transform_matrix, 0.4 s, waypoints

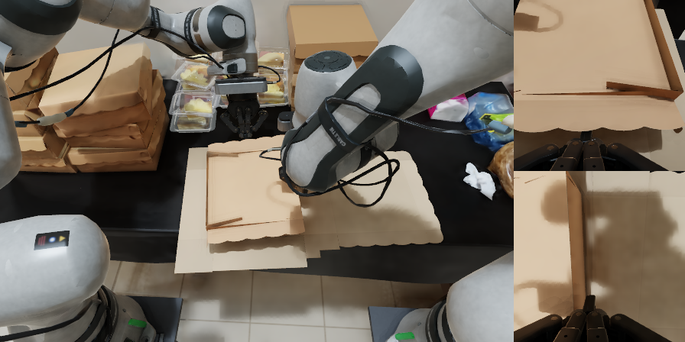R 313 -77 84, 0 1 -100, 10 -99 -1, 0. L 471 73 69, -61 -6 -79, -10 99 0, 0. Camera -101 -5 724, 59 5 -81, 5 -100 -3
right matrix: 0.995 0.103 0.000 0.313 0.103 -0.995 0.005 -0.077 0.000 -0.005 -1.000 0.084; gripper: 0.000
left matrix: -0.789 -0.100 -0.606 0.471 -0.078 0.995 -0.064 0.073 0.609 -0.003 -0.793 0.069; gripper: 0.000

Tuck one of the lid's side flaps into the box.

right matrix: 0.995 0.103 -0.001 0.314 0.103 -0.995 0.003 -0.077 -0.001 -0.003 -1.000 0.085
left matrix: -0.785 -0.100 -0.612 0.471 -0.075 0.995 -0.065 0.072 0.615 -0.005 -0.788 0.079
